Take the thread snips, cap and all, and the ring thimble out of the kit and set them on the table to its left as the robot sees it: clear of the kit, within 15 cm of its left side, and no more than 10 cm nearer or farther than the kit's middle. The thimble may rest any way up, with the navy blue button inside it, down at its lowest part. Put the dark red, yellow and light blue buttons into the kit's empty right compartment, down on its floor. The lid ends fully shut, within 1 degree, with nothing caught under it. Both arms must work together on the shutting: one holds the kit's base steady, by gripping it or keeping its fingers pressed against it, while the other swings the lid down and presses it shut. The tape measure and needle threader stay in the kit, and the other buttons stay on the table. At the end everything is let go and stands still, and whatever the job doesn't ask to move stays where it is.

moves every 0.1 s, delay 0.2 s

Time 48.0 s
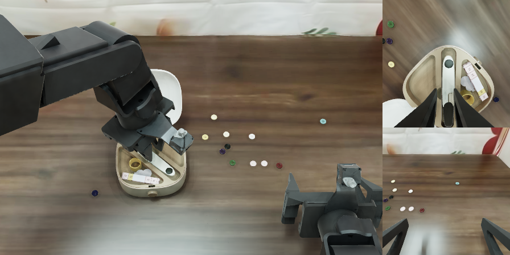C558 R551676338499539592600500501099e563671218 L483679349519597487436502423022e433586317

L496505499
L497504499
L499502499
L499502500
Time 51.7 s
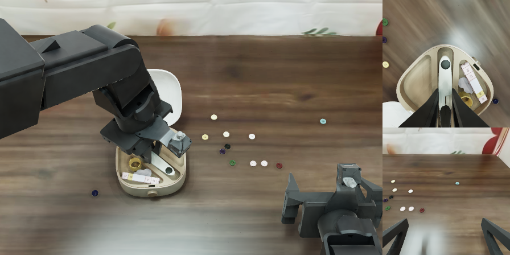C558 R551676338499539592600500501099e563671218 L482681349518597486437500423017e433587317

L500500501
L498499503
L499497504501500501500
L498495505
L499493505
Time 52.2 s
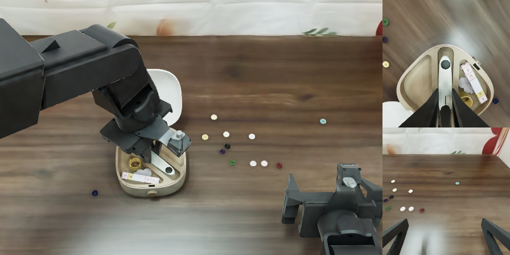C558 R551676338499539592600500501099e563671218 L482681349518597486437500422017e433587317

L499491506
L499488506
L499485506
L500483505
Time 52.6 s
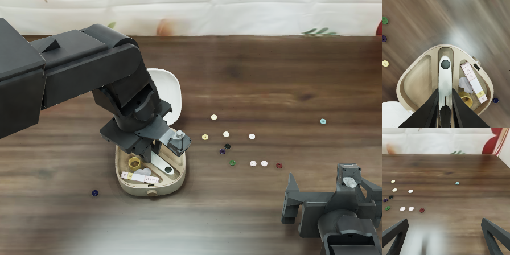C558 R551676338499539592600500501099e563671218 L482681349518597486437500422017e433587317

L503484505
L504484506503500498500
L504486506503500498500
L503486504
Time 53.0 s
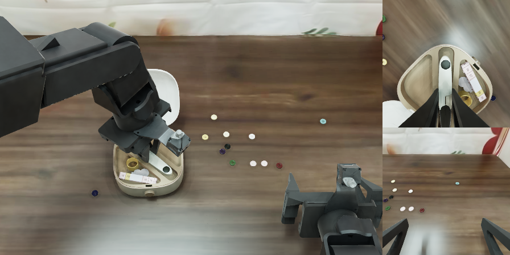C558 R551676338499539592600500501099e563671218 L481680349516598486437499422017e433587317

L503486504
L504486504
L504488504
L503493502
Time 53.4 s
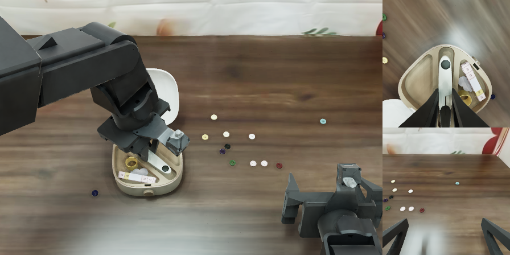C558 R551676338499539592600500501099e563671218 L481679349516598487437500422017e433586317

L502497500
hold
hold
hold
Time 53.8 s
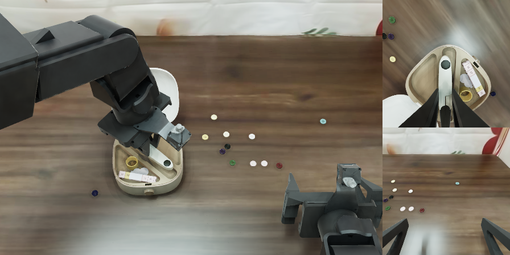C558 R551676338499539592600500501099e563671218 L482677350517598488437501422017e432585317

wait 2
L500496500
L500492500
L492482501
L484475501500499500500
L478480502500490500500
L478489501500483500500
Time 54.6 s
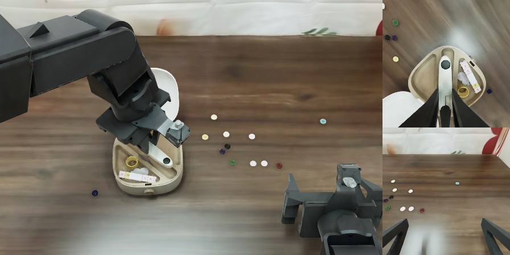C558 R551676338499539592600500501099e563671218 L481672350518598487437501422017e430583316

L480500499500482501500
L483504497499482501500
L485506496499483501500
L484506495499483501500
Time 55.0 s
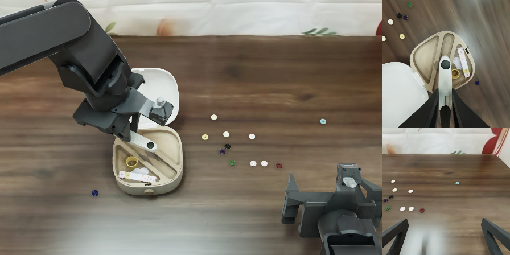C558 R551676338499539592600500501099e563671218 L474666351521597492458502409017e419579314

L482506495499482501500
L483506494499482501500
L485506494498483501500
L486506493498483501500
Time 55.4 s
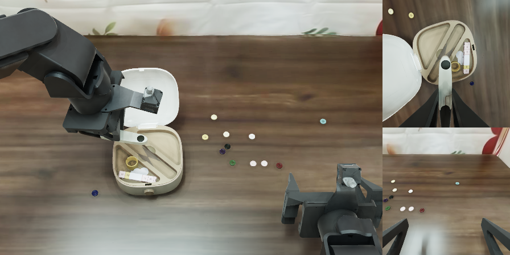C558 R551676338499539592600500501099e563671218 L469667352523597499485503401017e411579311

L486507493499482501500e478510489
L486507491498483500500e477512488
L489508490497482498500
L489509491498483499500
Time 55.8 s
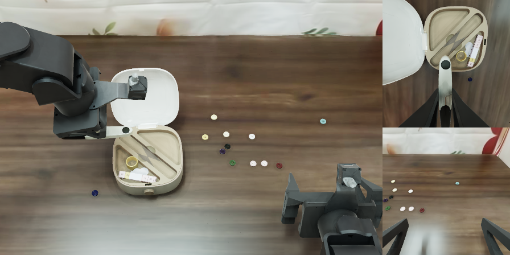C558 R551676338499539592600500501099e563671218 L462666353521598506512503401017e403579307

L490507491498483499500
L489508491498482499500
L489509491498483500500
L490509490497483500500
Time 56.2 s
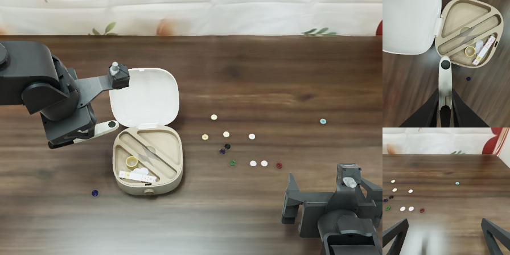C558 R551676338499539592600500501099e563671218 L457666353520597512540503408017e396582303

L490508491498483499500
L490507492498482499500e487514490
L489515491497482499500e489519491
L492523491498483498500
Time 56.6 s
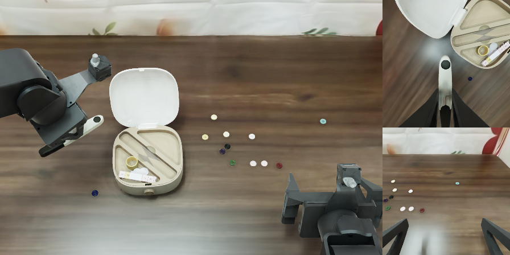C558 R551676338499539592600500501099e563671218 L452666352516597517563503422017e391583300

L495535491498490500500
L499538491497497500500
L498537494
L497529499
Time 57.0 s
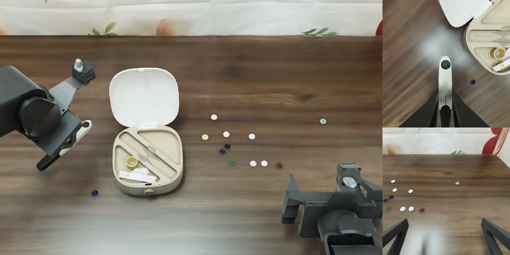C558 R551676338499539592600500501099e563671218 L449672351515597519577501436017e389589297

L498527499
L499525498
L498525496
L499522496e504516500
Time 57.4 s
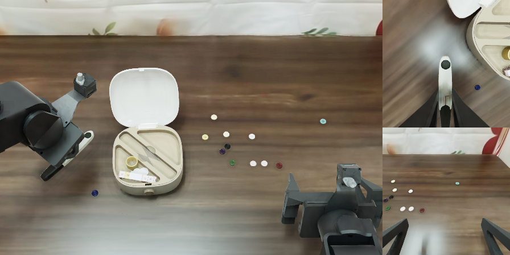C558 R551676338499539592600500501099e563671218 L448680351516597519578500437017e390593298

L499520497e504515500
L501517497
L501513499
L501513499
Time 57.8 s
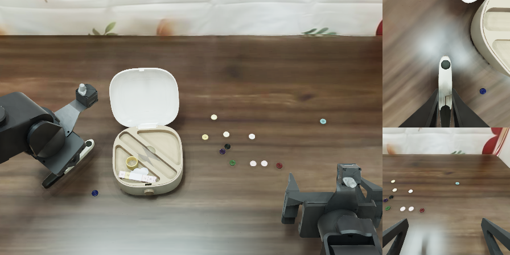C558 R551676338499539592600500501099e563671218 L448685350514597518577500437017e391597298

L501514498
L500515497
L500513498
L500512497
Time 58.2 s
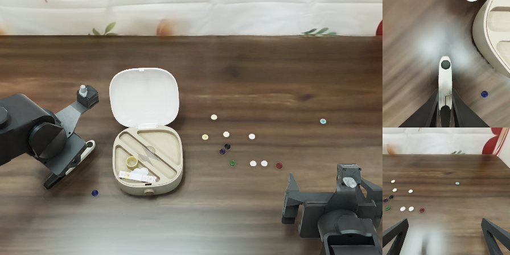C558 R551676338499539592600500501099e563671218 L448686350515597518578500437017e391598298

L500511497499500501514
L500511497499500501511
L500511497499500501508
L500511497
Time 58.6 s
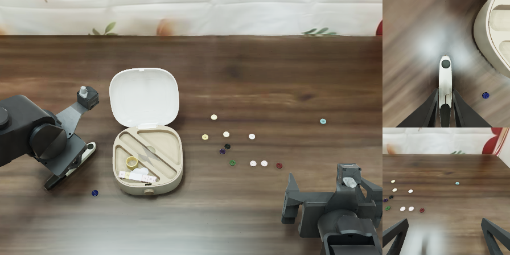C558 R551676338499539592600500501099e563671218 L448687351515597518578500437024e392598298

L500508497
L500503499
hold
hold
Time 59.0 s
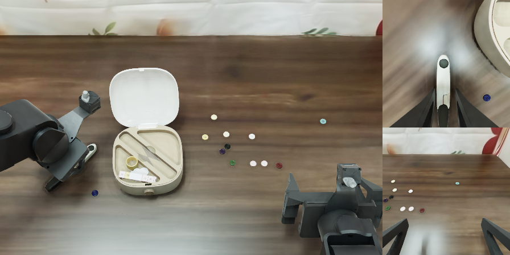C558 R551676338499539592600500501099e563671218 L448689350514597518578500437028e392600298

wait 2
L501499501
L501497501
L501489501501498500500
L501482501501497500500
L507483500502492498500
L511485503504487497500
L513490501503485497500
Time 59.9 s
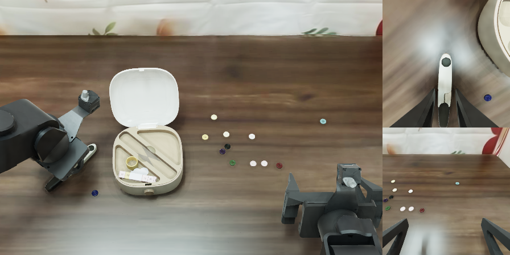C558 R551676338499539592600500501099e563671218 L448688350511598519581502441028e392600298

L515495497502484497500
L518500493502485497500
L522499492502486496500
L520497494502486496500e508519499
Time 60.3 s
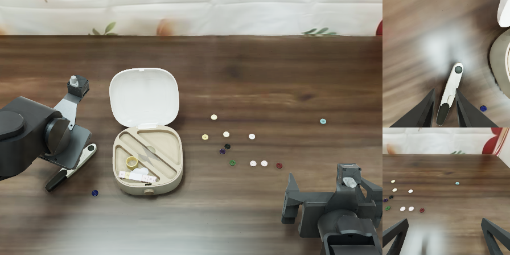C558 R551676338499539592600500501099e563671218 L448685353506596528593505464028e393602298

L518497496502486496500e509520499
L517498496502485496500
L517497496502485497500
L520497497502489497500
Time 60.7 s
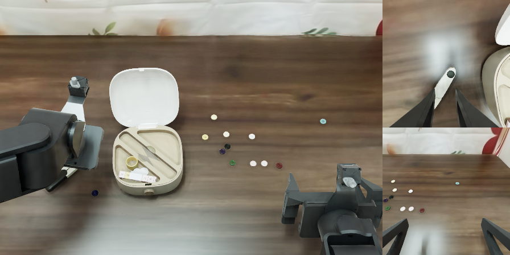C558 R551676338499539592600500501099e563671218 L452685353500595533599504488028e397608299

L523499497501494497500
L516500496499498497500
L511500497
L507499498
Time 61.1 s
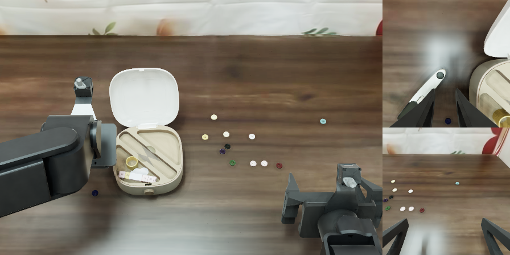C558 R551676338499539592600500501099e563671218 L457685353497593536600502503028e402613300

L506499498
L509499498
L509500498
L507499499
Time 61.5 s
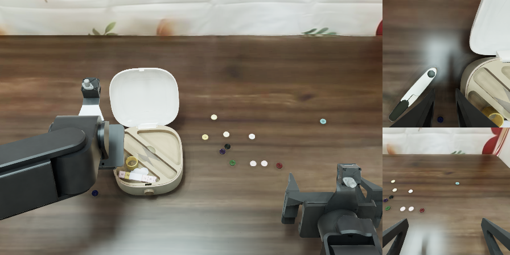C558 R551676338499539592600500501099e563671218 L460685352498594535600501503028e403614301

L508500499
L508500499
L507500499
L505500499
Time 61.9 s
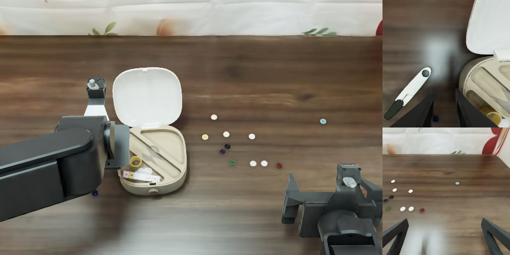C558 R551676338499539592600500501099e563671218 L462685352498594535600501503028e405615301

hold
hold
hold
L497499499
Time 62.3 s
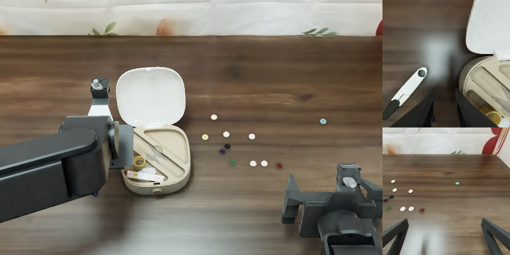C558 R551676338499539592600500501099e563671218 L463685352499594535600501503028e406614302

L494498499
L495487499
L498477499
L504461499
L511446502501502500500
L525457497496509500500
L530474494493512500500
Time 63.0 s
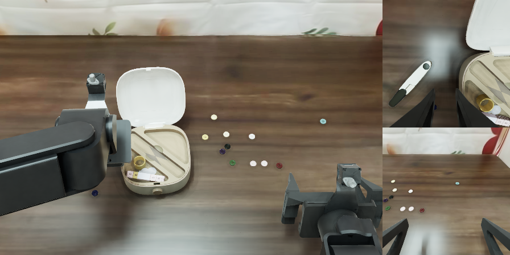C558 R551676338499539592600500501099e563671218 L463678351498595532600501505028e406611303

L526490492494509500500
L519499495496506500500
L511503499496505501500
L509505501496504501500
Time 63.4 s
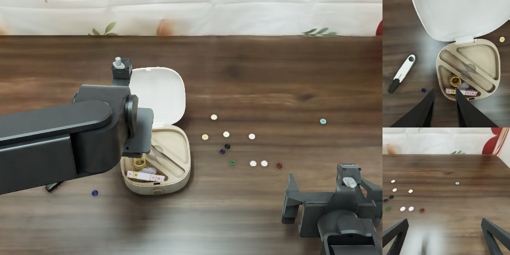C558 R551676338499539592600500501099e563671218 L473670347502597523600500493028e410603308

L508502502498503501500e508501503
L503502503
L500504503
L499508500
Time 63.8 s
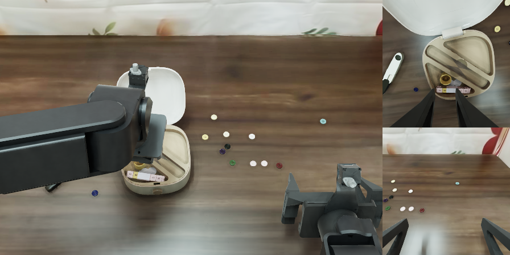C558 R551676338499539592600500501099e563671218 L477672346502598518599501488028e414603309

L500509499
L500508500
L500507500
L500504500
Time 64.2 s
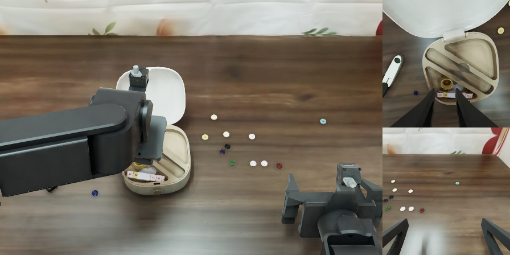C558 R551676338499539592600500501099e563671218 L477675347501598518599501488028e414605309

hold
hold
hold
L502501503
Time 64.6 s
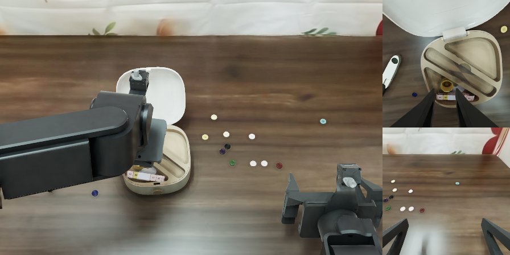C558 R551676338499539592600500501099e563671218 L477676347501598518599501488028e414606309

L504503505
L503504503
L500505499
L498505498
L498505498
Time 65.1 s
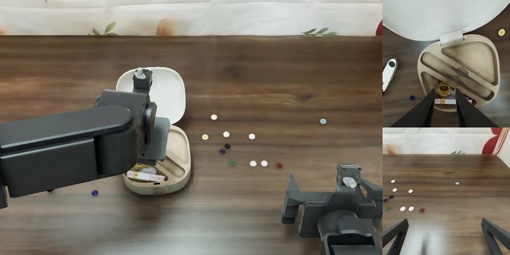C558 R551676338499539592600500501099e563671218 L478677348502598518599501487028e416606309

L497504499
L497504498
L497504499
L497504500
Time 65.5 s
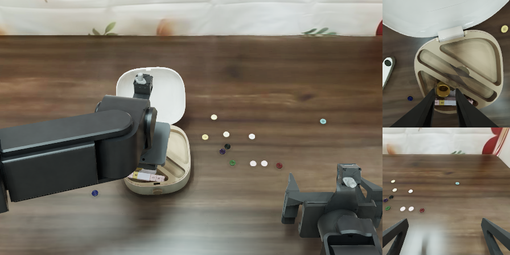C558 R551676338499539592600500501099e563671218 L478679347502598518599500487028e416608309

L497504501
L497505502
L497503501
L498501501
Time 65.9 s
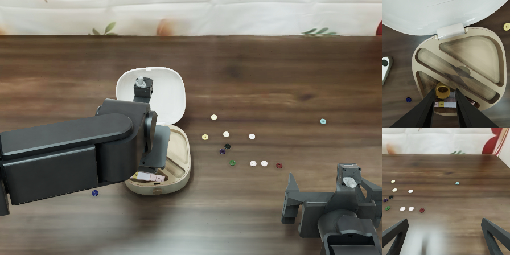C558 R551676338499539592600500501099e563671218 L478681346502598518599500487028e416609308

L498499501
L498499501
L499499501
L498499501
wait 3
L500499500500500500488
L499499500500500500488
L499499500500500500493
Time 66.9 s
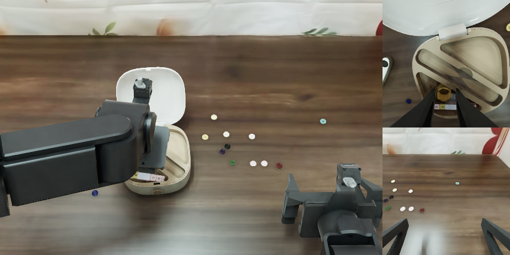C558 R551676338499539592600500501099e563671218 L478681347502598518599501487025e416609308

hold
L500498502
L501497503
L501495504
L500495504
L499493506
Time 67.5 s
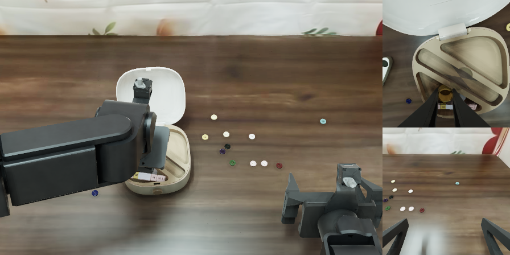C558 R551676338499539592600500501099e563671218 L478681346502598518599501487019e416609308

L499490507
L499487507
L499486506
L492479500
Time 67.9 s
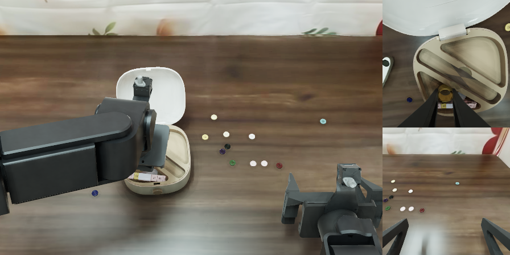C558 R551676338499539592600500501099e563671218 L478680347502599517599501487019e415608308

L484472495501502500500
L474476488501506499500
L466487484501508500500
L464496478500508500500
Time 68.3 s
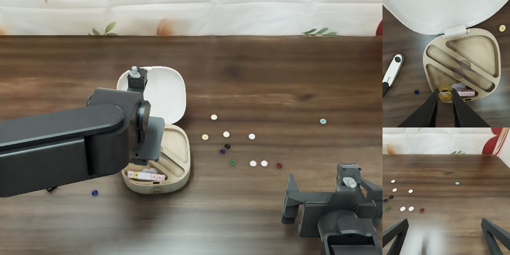C558 R551676338499539592600500501099e563671218 L475673346502598518599500486019e411604308

L477497483500506501500
L481504486500506500500
L483512487500507500500
L480515485499506501500
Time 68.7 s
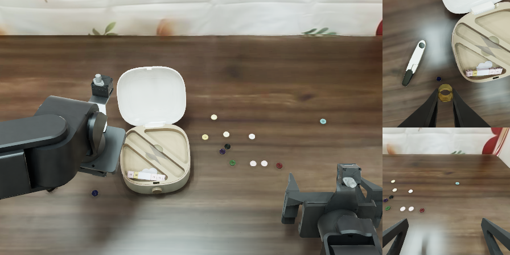C558 R551676338499539592600500501099e563671218 L463672340504598518598500478019e398601302

L480517486498503502500e484509486
L491517489e493513491
L501517492
L501514496
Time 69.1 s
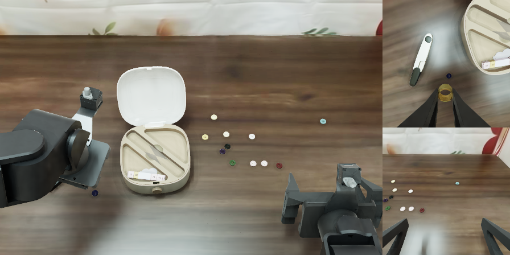C558 R551676338499539592600500501099e563671218 L457676338504598519596502471019e393602298

L499512499
L497512500
L498511499
L499509499
